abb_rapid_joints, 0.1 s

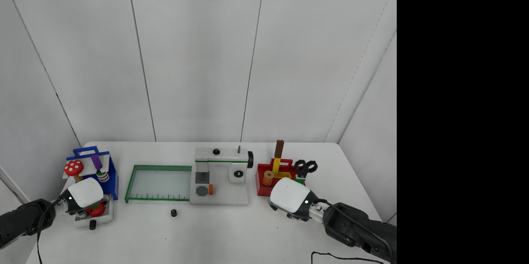R joints -48 -74 70 -26 -37 8 16, 412 -252 119, 0 0 -100, 59 81 0, 31, tips -60 126 174, -54 180 166, -41 122 106, -59 127 97, -85 124 93. L joints -51 69 -91 20 37 -14 23, 474 383 34, 21 17 -96, 66 -75 1, 57, tips -5 114 188, -5 191 182, 5 124 115, 24 130 113, 45 130 116. Camera 9 5 828, 74 1 -67, 0 -100 -1
T_ROB_R: MoveAbsJ [-48.4,-73.9,70.3,-26.5,-36.7,8.0,15.9], vmax, fine, tool0;
T_ROB_R: g_MoveTo 30.6;
T_ROB_R: Set_thumb [-59.6,126.2,173.6];
T_ROB_R: Set_index [-54.0,180.0,166.4];
T_ROB_R: Set_middle [-40.7,121.9,105.7];
T_ROB_R: Set_ring [-58.5,127.2,97.3];
T_ROB_R: Set_little [-85.2,123.8,92.7];
T_ROB_L: MoveAbsJ [-50.8,68.6,-90.8,20.3,37.3,-13.6,23.1], vmax, fine, tool0;
T_ROB_L: g_MoveTo 56.8;
T_ROB_L: Set_thumb [-4.7,114.1,188.5];
T_ROB_L: Set_index [-5.4,191.1,181.5];
T_ROB_L: Set_middle [4.7,123.7,114.7];
T_ROB_L: Set_ring [23.5,129.7,112.8];
T_ROB_L: Set_little [44.6,130.1,116.3];

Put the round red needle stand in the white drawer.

T_ROB_R: g_MoveTo 35.7;
T_ROB_R: Set_thumb [-59.5,126.7,173.5];
T_ROB_R: Set_index [-53.9,179.6,166.4];
T_ROB_R: Set_ring [-58.5,127.3,97.2];
T_ROB_R: Set_little [-85.2,123.8,92.6];
T_ROB_L: MoveAbsJ [-50.5,68.5,-91.0,20.2,37.6,-12.7,23.7], vmax, fine, tool0;
T_ROB_L: g_MoveTo 68.3;
T_ROB_L: Set_thumb [-4.6,112.6,188.7];
T_ROB_L: Set_index [-5.4,192.3,181.5];
